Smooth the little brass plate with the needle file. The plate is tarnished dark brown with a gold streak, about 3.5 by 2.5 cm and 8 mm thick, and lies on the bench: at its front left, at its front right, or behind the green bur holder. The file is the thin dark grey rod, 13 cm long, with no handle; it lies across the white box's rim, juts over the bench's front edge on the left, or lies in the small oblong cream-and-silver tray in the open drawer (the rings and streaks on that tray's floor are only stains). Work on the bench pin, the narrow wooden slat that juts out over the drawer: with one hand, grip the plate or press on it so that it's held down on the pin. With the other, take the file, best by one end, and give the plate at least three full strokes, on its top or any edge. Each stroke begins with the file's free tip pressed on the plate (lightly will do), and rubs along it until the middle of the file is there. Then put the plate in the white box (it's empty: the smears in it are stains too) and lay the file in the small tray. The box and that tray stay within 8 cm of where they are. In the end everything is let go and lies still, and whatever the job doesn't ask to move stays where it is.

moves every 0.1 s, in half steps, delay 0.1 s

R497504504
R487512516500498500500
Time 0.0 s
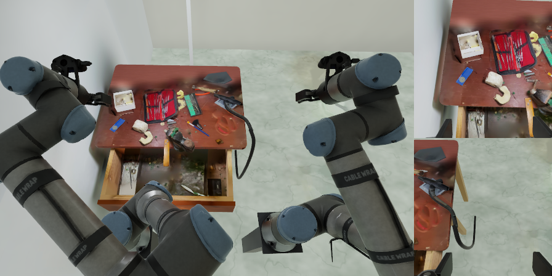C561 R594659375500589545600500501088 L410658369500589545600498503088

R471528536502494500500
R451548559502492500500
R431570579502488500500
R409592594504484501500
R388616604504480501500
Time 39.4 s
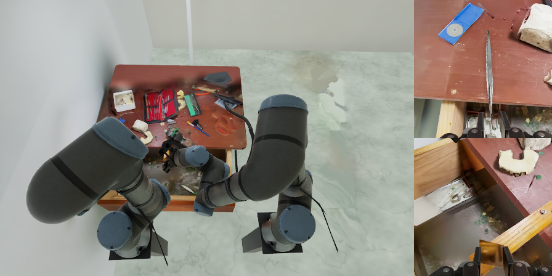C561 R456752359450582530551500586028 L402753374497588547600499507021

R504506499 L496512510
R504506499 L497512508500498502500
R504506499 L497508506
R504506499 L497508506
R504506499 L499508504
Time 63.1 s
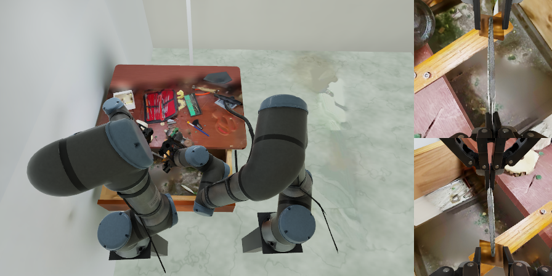C561 R456752359450582530551500586027 L433757373525596485449500414005

R504506499 L491522505
R504506499 L500516500
R504506499 L512508492
R504506499 L523500486
R504506499 L532494481
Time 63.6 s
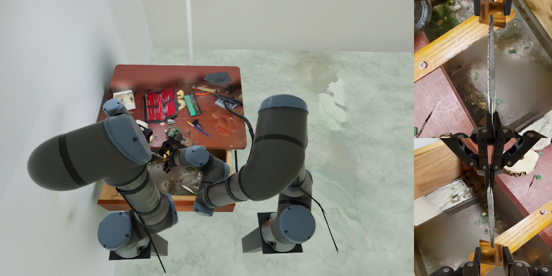C561 R456752359450582530551500586027 L433759374524596485449499414005

R504506499 L536490478
R504506499 L541488477
R504506499 L541488477
R504506499 L543490475
R504506499 L541490477
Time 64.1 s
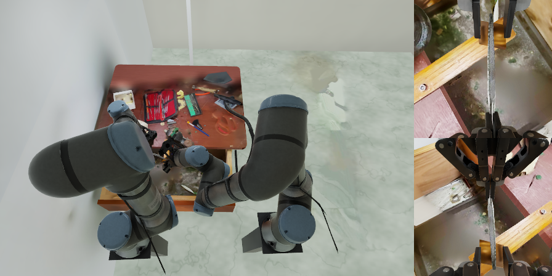C561 R456752359450582530551500586027 L438758370523596486449499414005

R504506499 L541490477
R504506499 L541488477
R504506499 L536490480
R504506499 L529490483
R504506499 L523492486
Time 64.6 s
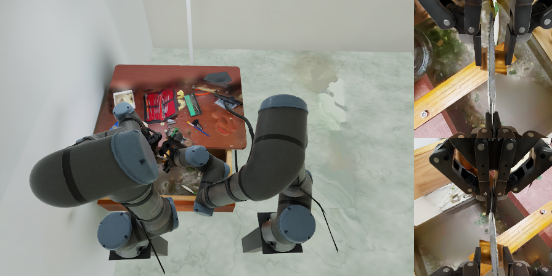C561 R456752359450582530551500586027 L444756367523596486449499414005

R504506499 L505494497
R504506499 L489496506
R504506499 L475496514
R504506499 L471496517
R504506499 L446462529
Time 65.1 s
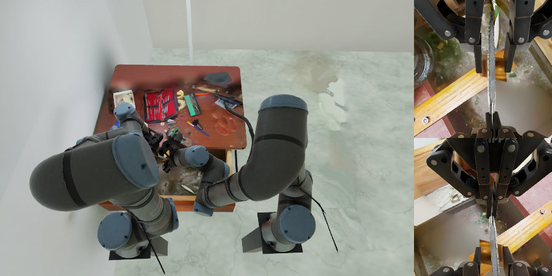C561 R456752359450582530551500586028 L444756367524596486449500414005

R504506499 L426428542
R504506499 L405394555
R504506499 L392370562
R504506499 L415394548
R504506499 L440424532
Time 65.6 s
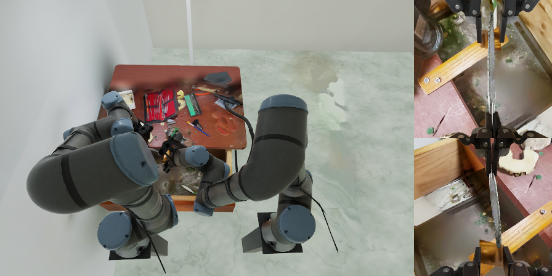C561 R456752359450582530551500586028 L432743375524596485449499414005

R504506499 L464454518
R504506499 L482476509
R504506499 L491486505
R504506499 L493492503
R504506499 L496496501
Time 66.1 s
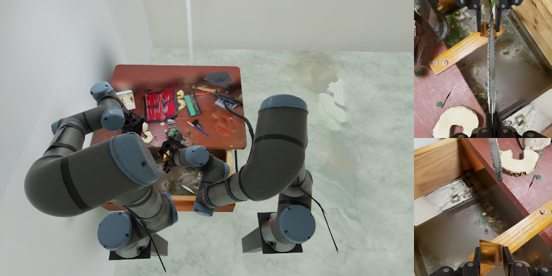C561 R456752359450582530551500586028 L428738377524596485449499414005

R504506499 L498496502
R504506499 L498498500
R504506499
R504506499
R504506499
R504506499
R504506499 L498500500500498500496
R504506499 L494504497500492502496
R504506499 L491512494497486504496
R504506499 L485520491495476505496
R504506499 L478530486493466507496
R504506499 L473538481492458511496
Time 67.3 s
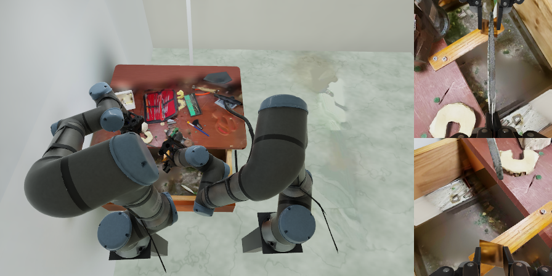C561 R456752359450582530551500586028 L426739376523596486455498411005

R504506499 L468548474490448512496
R504506499 L465554470487440514496
R504506499 L461560465487432516496
R504506499 L460566459485424518496
R504506499 L457568454484418520496
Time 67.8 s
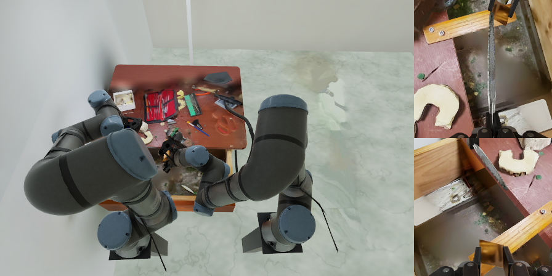C561 R456752359450582530551500586028 L421747372520597487484490402005

R504506499 L458570448484412522496
R504506499 L457572442484408522496
R504506499 L458572438484404524496
R504506499 L461570434484400524496
R504506499 L463568431484400524496
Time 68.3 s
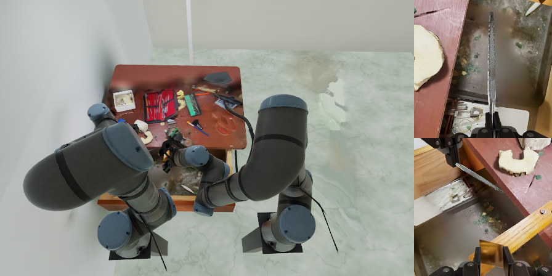C561 R456752359450582530551500586028 L415757363515598487532483407005

R504506499 L466566429486398524496
R504506499 L468562425486398524496
R504506499 L472560426488400524496
R504506499 L477554425488402524496
R504506499 L480550426490404523496
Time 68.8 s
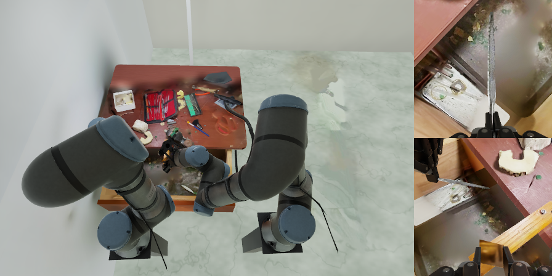C561 R456752359450582530551500586028 L410767353510599486576484438005

R504506499 L484544428490408523496
R504506499 L486540431492412521496
R504506499 L489536435492418521496
R504506499 L492530440493424519496
R504506499 L495526444495432517496
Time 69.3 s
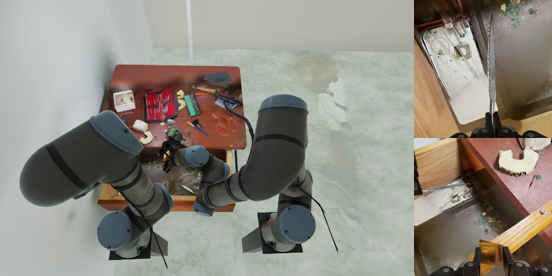C561 R456752359450582530551500586028 L407773342505599485598492479005

R504506499 L496522451495440515496
R504506499 L497518459496450511496
R504506499 L498514467496460510496
R504506499 L500510478497472506496
R504506499 L500506486499482504496
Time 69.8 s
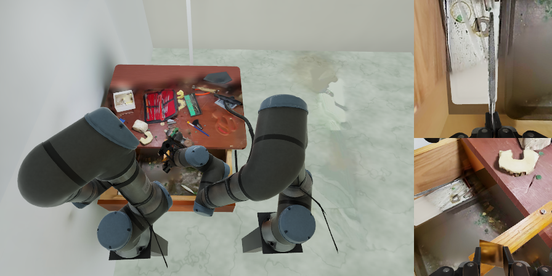C561 R456752359450582530551500586028 L407775336502599484600499507005

R504506499 L501504492500490502496
R504506499 L501502496
R504506499
R504506499
R504506499
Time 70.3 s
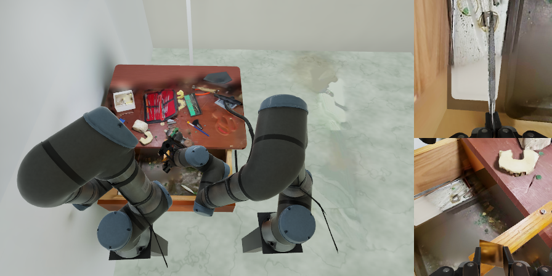C561 R456752359450582530551500586028 L407776335502599484599500511005

R504506499
R504506499
R504506499
R512468512
R522428526
R530392540
R532360550
R535346553
R537340555
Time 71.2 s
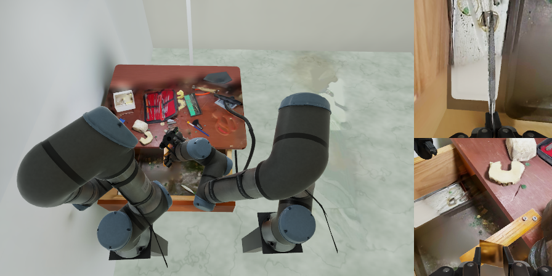C561 R460739364451582529551500586028 L407776335502599484599500511005

R529376542
R521414530
R511450516
R507472509
R501484504
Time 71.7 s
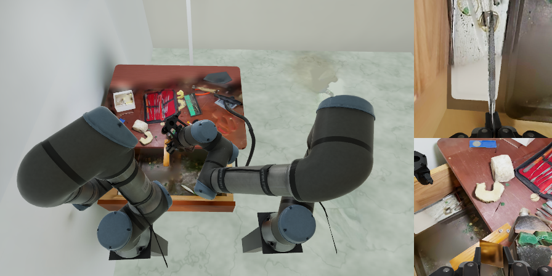C561 R464725369451582529551500586027 L407776335502599484599500511005

R500490502
R500494502
R500496500
R500496500
R500496500
R500496500
R500496500
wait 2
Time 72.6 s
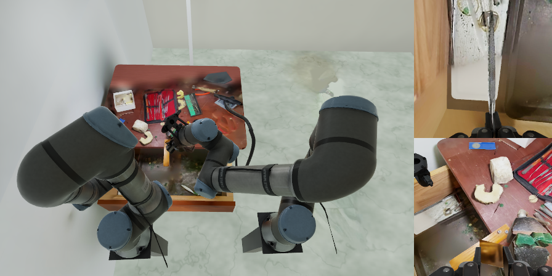C561 R464724369451582529551500586027 L407776335502599484599500511005

R495498503
R482496511
R461492526
R434490541
R409488559500502498490
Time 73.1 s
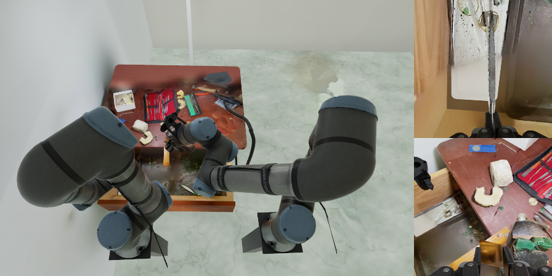C561 R461723371451582529551500586027 L407776335502599484599500511005

R385486577
R364486596
R346488613498504498490
R334492627
R327498641
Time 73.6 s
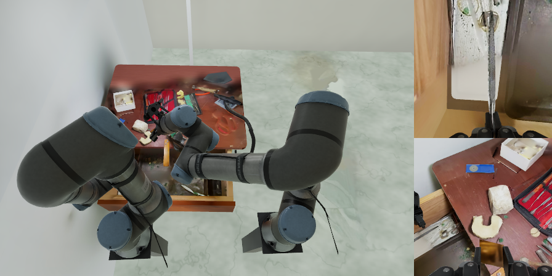C561 R442720384452582530552500585027 L407776335502599484599500511005

R326506650498502498490
R328516659498502498490
R335526666499502496490
R345534670499504496490
R359544670
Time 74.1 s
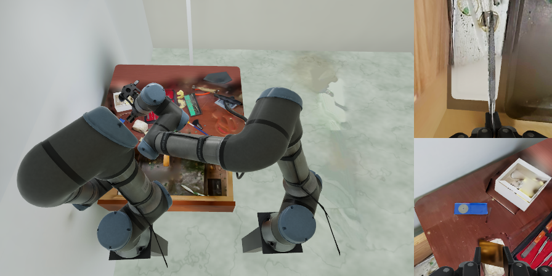C561 R416721407453583530554500584027 L407776335502599484599500511005

R374552667
R389558659496504497490
R407562652
R423566641
R439566627
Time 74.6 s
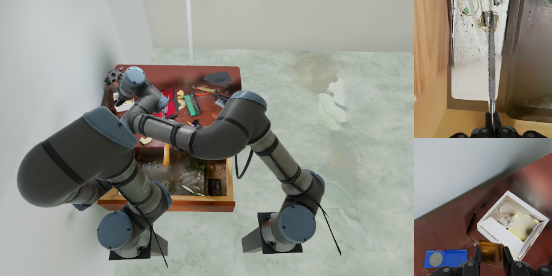C561 R398728432455584530555500583027 L407776335502599484599500511005

R454566614
R467562598498502498490
R478556581
R485546562
R492536545
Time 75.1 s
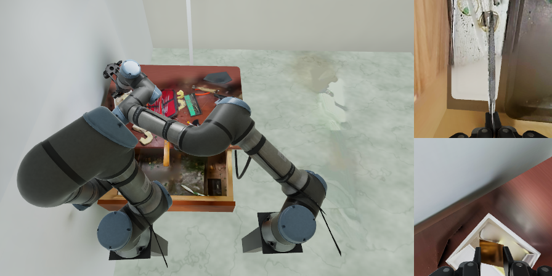C561 R392736447455584530556500583027 L407776335502599484599500511005

R495526528
R497520516
R499514508
R499512504
R500510502
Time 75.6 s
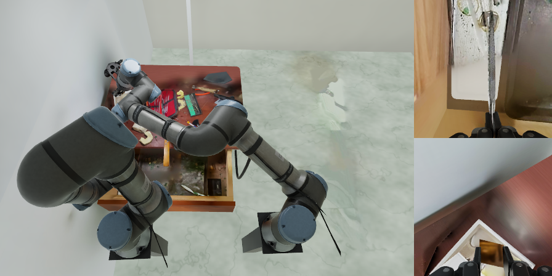C561 R391738450456585530556500583027 L407776335502599484599500511005

R500508502
R500508500
R500506500
R502504500
hold
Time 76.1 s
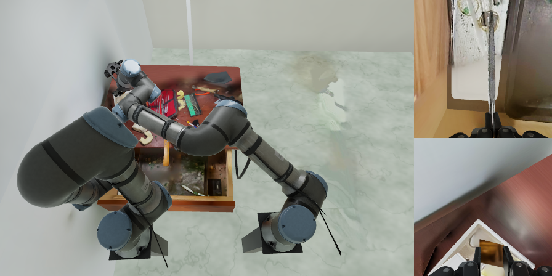C561 R391739451456585530556500583027 L407776335502599484599500511005

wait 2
R498508498 L499510506
R497514495 L498520512
R493520493 L497530518
R491526492 L496538522
R490528490 L496542524
R490530490 L496544524
R492528490 L496542524
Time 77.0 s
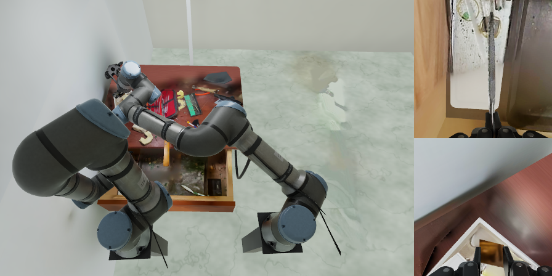C561 R390742450456585530556500583027 L406781338502599484599500511005

R493528493 L497542518
R493526493 L498542512
R495524493 L499542508
R495522495 L499540504
R495520495 L499536504
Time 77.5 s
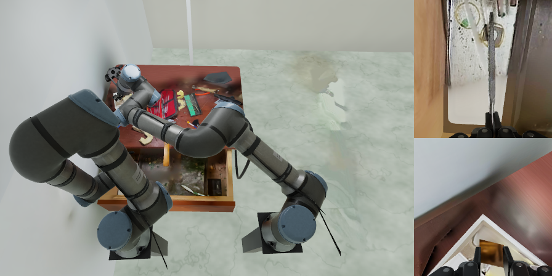C561 R389745449456585530556500583027 L406787340502599484599500511005

R495518495 L502534502
R495516495 L502530502
R497514495 L502528502
R497514495 L500526502
R497512495 L500524502
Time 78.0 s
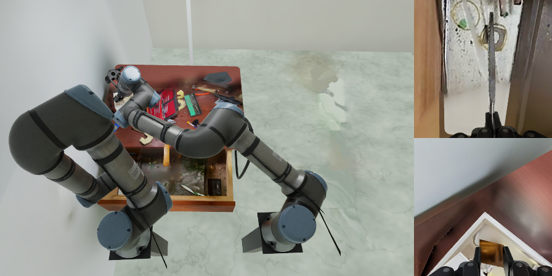C561 R389747449456585530556500583027 L406792340502599484599500511005

R497512495 L500520502
R497510495 L500518502
R496510497 L500516500
R498510498 L502512500
R498512498 L502510500
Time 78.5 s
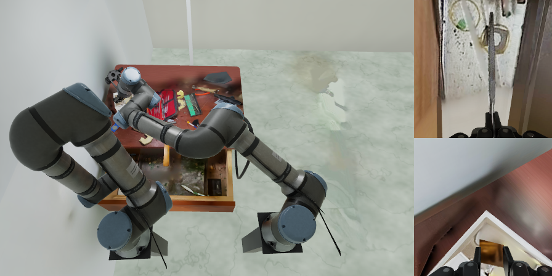C561 R389749449456585530556500583027 L406794340502599484599500511005

R498512498 L502508500
R498512498 L500506500
R498512498 L500506500
R498512498 L500504500
R498512498 L500504500
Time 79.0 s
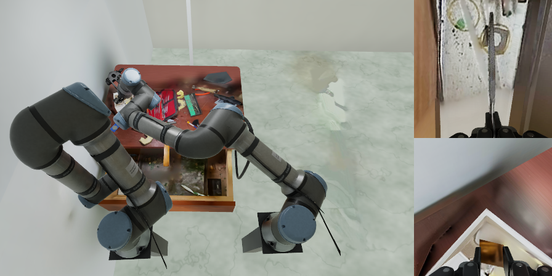C561 R389750449456585530556500583027 L406795340502599484599500511005

R498512498 L500504500
R498512498 L500504500
R498512498 L500504500
R498510498 L500504500
R498510498 L500504500
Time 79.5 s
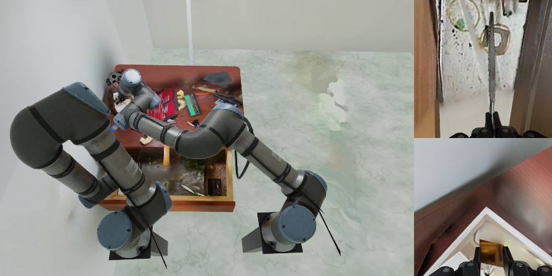C561 R389751449456585530556500583027 L406796340502599484599500511005

R498510498 L500506500
R498510498 L500504500
R498508498 L500504500
R498508498
R498506498
